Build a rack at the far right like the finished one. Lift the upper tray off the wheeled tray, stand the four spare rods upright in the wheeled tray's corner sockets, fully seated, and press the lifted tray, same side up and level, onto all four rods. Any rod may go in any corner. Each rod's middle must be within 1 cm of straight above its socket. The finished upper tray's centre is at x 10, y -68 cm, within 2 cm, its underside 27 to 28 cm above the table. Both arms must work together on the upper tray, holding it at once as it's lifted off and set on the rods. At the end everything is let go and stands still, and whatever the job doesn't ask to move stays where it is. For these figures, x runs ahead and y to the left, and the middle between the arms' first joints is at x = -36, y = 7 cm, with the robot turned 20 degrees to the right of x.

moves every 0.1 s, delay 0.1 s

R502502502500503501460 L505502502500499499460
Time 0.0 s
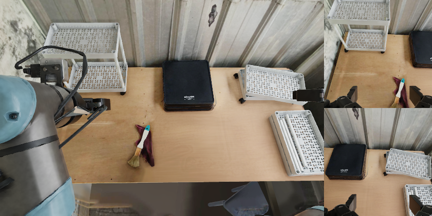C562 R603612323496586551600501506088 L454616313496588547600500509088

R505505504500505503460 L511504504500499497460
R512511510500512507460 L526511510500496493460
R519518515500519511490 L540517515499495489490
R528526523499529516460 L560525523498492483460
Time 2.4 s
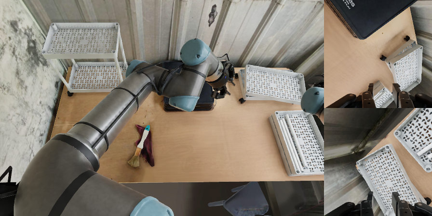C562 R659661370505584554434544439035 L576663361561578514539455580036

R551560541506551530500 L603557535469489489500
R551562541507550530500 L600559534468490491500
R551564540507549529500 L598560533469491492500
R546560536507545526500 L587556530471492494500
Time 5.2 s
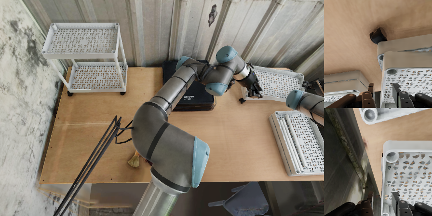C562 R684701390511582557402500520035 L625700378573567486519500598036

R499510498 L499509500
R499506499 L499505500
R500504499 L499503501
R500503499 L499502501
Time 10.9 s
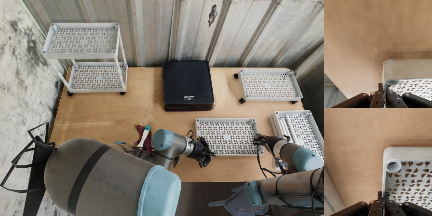C562 R619717331499582557400500499004 L564715307574567502498499600004

R499503500 L499504500
R499502500 L499503500
hold
hold
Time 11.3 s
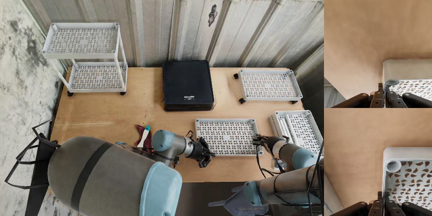C562 R619718331499582558400500499004 L564716307574567502498499600004

hold
hold
R500501499500500500516
R500501499500500500516
R500501499500500500516
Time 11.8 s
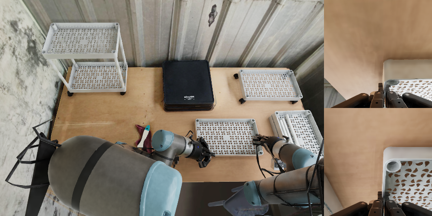C562 R619718331499582558400500499004 L564717307574567502498499600004

R500501499499500500516
R500501499499500500511
hold
hold
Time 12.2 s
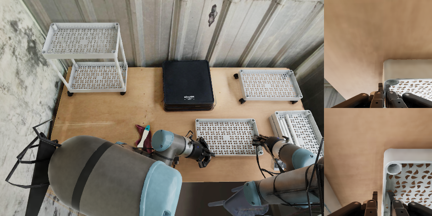C562 R619719331499582557400500499020 L564717307574567502498500600004

hold
hold
hold
hold
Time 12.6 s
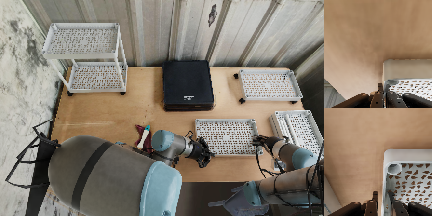C562 R619719331499582557400500499020 L564717307574567502498500600004

hold
R500497500
R500494500
R500483500
R500473500
R507462499495499501500
R514454497490498502500
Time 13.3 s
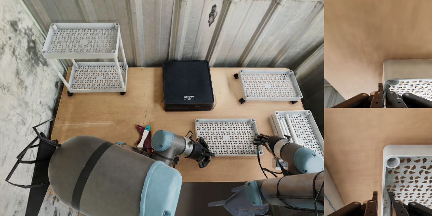C562 R619715331499582557400500499020 L564717307574567502498500600004

R529456495479496504500
R528464494480496505500
R540467491471495507500
R553471487461493510500
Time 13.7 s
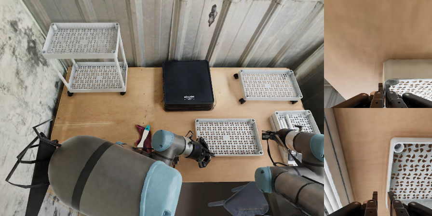C562 R624706331496589546400497496020 L564717307574567502498500600004

R566473485452491512500
R575478483445490514500
R582482481440489515500
R580491481441490516500
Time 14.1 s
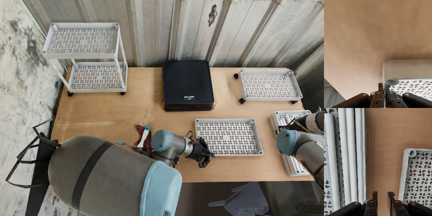C562 R637701330488598515401489493020 L563717307574567502498500600004

R577499481444490515500
R564505483453492513500
R550509486464494511500
R532508490477496507500
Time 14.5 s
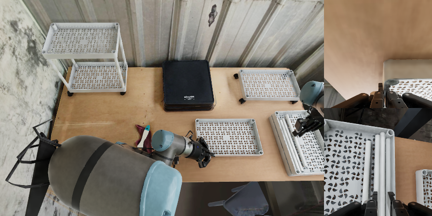C562 R654700326479594471403476493020 L564717307574567502498500600004

R518506494487498504500
R509504497493499502500
R505503498496499501500
R502503499
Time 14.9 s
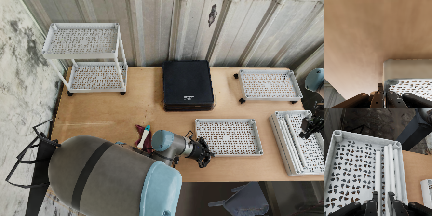C562 R660701325476587458404471495020 L564717307574567502498500600004

R501502499
R501502499
hold
hold
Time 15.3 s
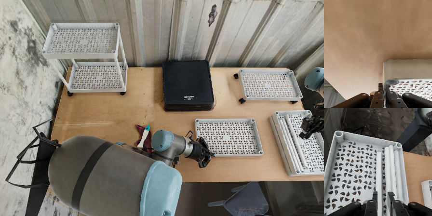C562 R660701324476586456405471495020 L564717307574567502498500600004

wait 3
R498507498
R496515496
R496521495
R496524496
R497523497
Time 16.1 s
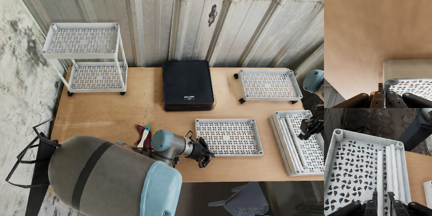C562 R660704324476587456404471495020 L564717307574567502498500600004

R498520499
R498515499
R499512500
R501508500500501496500
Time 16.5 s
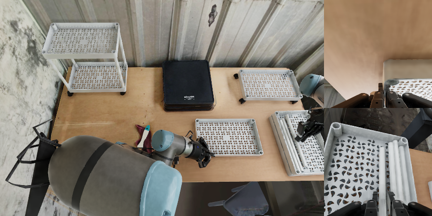C562 R660709323476587456404471495020 L564717307574567502498500600004

R503506500500501492500
R506503500501501484500
R507501500501500478500
R505500501501500476500
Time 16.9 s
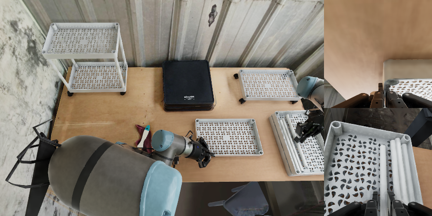C562 R660711323481588456403477496020 L564717307574567502498500600004

R501501501501500476500
R499502501501500482500
R498503501501500488500
R498502500501500493500
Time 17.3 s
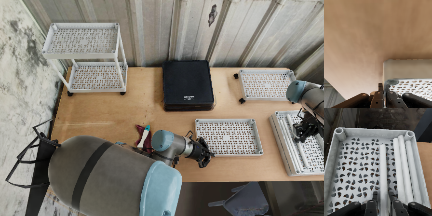C562 R661711323498590457400495495020 L564717307574567502498500600004

R498501500501500496500
hold
hold
hold
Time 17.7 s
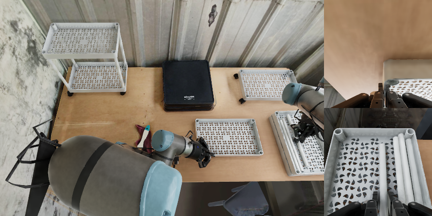C562 R661712323502591458400500496020 L564717307574567502498500600004

hold
hold
hold
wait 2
R501500500499500500480
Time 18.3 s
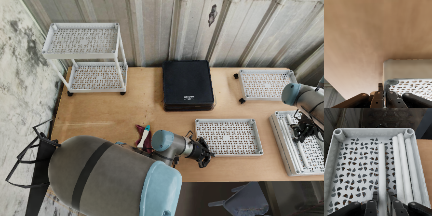C562 R661712323502591458400500495020 L564717307574567502498500600004

R501500500499500500480
R501500500499500500480
hold
R500501500500500500488
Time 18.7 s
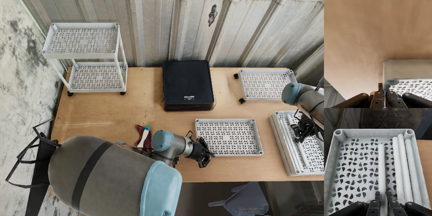C562 R661712323502591458400500495012 L564717307574567502498500600004

R500501500500500500488
R500501500500500500488
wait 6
R500497500
R500494500
R500481502501500500490
R500468504502499500490
R501452518508497498490
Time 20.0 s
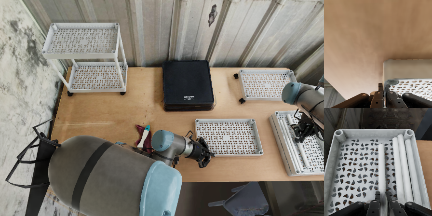C562 R661711323502590457400500495012 L564717307574567502498500600004

R501441532513495496490
R501440555523492493490
R501441574531489490490
R500446589539487487490
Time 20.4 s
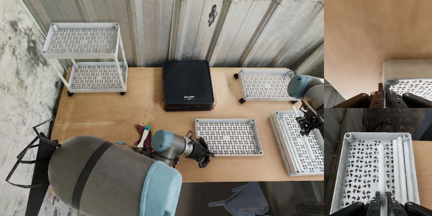C562 R661699330506594466400504492012 L563717307574567502498500600004

R500449598544485485490
R498454599546484484490
R498457598548484484490
R498461595548483484490
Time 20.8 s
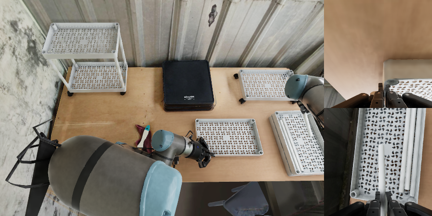C562 R661688353519598501403519484012 L564717307574567502498500600004

R497464592549483484490
R498469588549483483490
R498474584549483483490
R499480581549483483490
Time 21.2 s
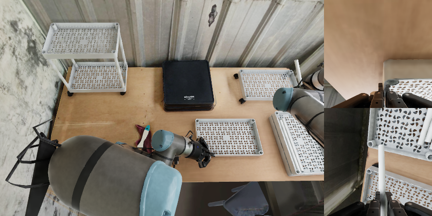C562 R661680376527586543409538482012 L564717307574567502498500600004

R500484578548483483490
R501492575545484484490
R503498574543485485490
R506507571535489488490
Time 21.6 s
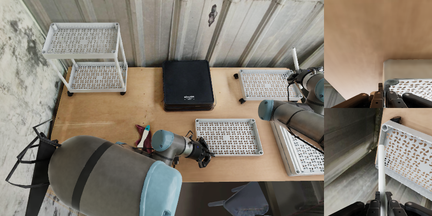C562 R660676397528558576417555489012 L564717307574567502498500600004

R508514569527491491490
R508519558518494494490
R507522549510497496490
R505519534506498498490
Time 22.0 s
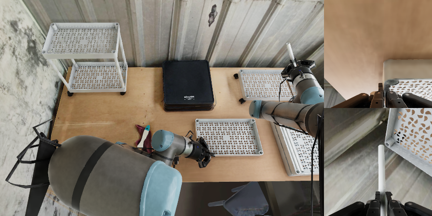C562 R662679413525535590423563497012 L564717307574567502498500600004

R503516523503499499490
R502510513
R501505507
R501502503
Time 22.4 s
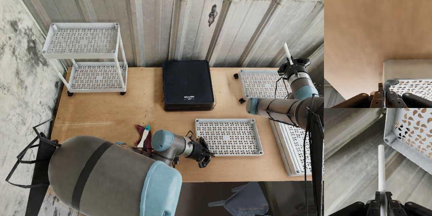C562 R663683420525532592423564498012 L564717307574567502498500600004

hold
hold
hold
hold
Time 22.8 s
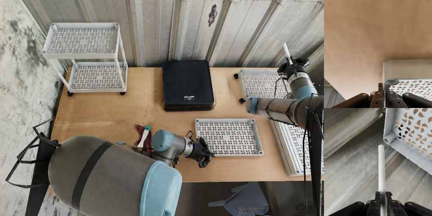C562 R663684421525531592423564498012 L564717307574567502498500600004

hold
R501501499
R502504498
R502507498500501500490
R502511498
R500512498
R499512498
R497510499
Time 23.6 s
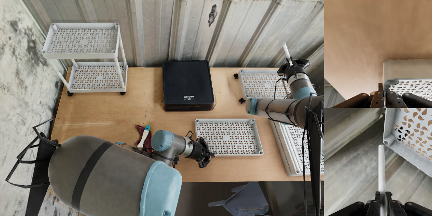C562 R663685420525531592423564499012 L564717307574567502498500600004

R496508499
R497506500499500503490
R498503500499500505490
R506498500499500514490
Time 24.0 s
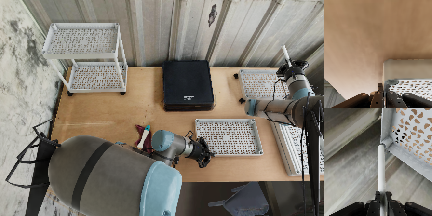C562 R663687420525531592423564499012 L563717307574567502498500600004

R513492500500500521490
R521487500500500528490
R526485500500500532490
R528487499500500533490
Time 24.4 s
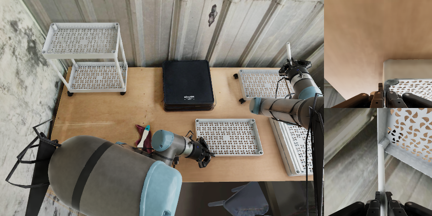C562 R665686420520535591414552499012 L563717307574567502498500600004

R528489499500500533490
R528492499500501531490
R527494499500501529490
R526497499500500527490
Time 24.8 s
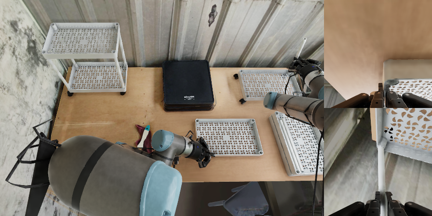C562 R672683420510539591404527499012 L563717307574567502498500600004

R526499499500500526490
R521503499500500521490
R516506499500500516490
R510506499499500510490
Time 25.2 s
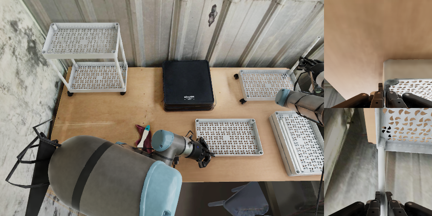C562 R678683420502541591400506499012 L563717307574567502498500600004

R506507499499500506490
R503506499499500503490
R501504500
R500503500
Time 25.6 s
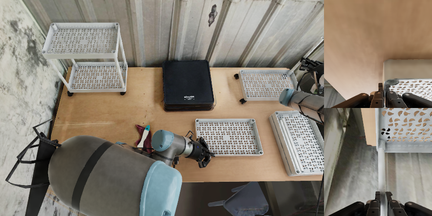C562 R680684420499541591400500499012 L563717307574567502498500600004

hold
hold
hold
R500501500500500500514
R500501500500500500508
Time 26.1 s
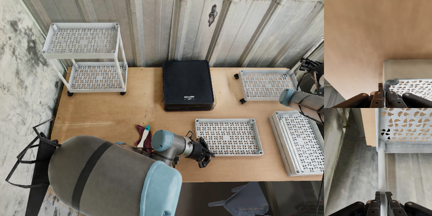C562 R680684420499541591400500499012 L563717307574567502498500600004

R500501500500500500508
R500501500500500500508
R500501500500500500507
hold
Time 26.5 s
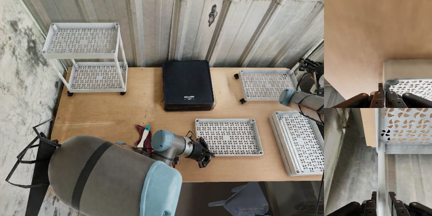C562 R680685420499542591400499499022 L563717307574567502498500600004

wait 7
R500499498
R500499496
R500500486
R500499477
R497500459495499501500
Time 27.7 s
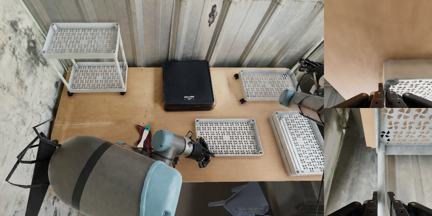C562 R680685419499541591400499499020 L563717307574567502498500600004

R494502444490498501500
R487506426479496503500
R481509412469495504500
R474513401459493505500
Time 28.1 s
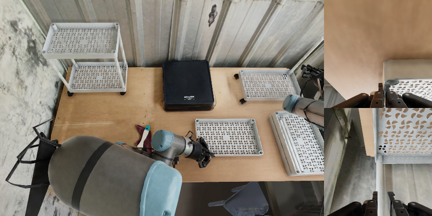C562 R679686407497549587400498498020 L563717307574567502498500600004

R469515392452492506500
R466517386447491507500
R464517383444490507500
R463517381443490508500
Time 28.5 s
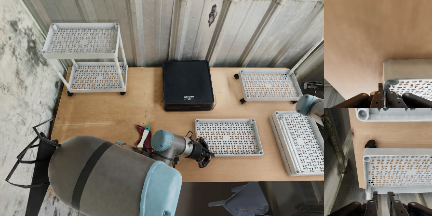C562 R673689383490577563401493493020 L563717307574567502498500600004

R462516380442489508500
R462514383443489508500
R464513386444489507500
R467513394448490507500
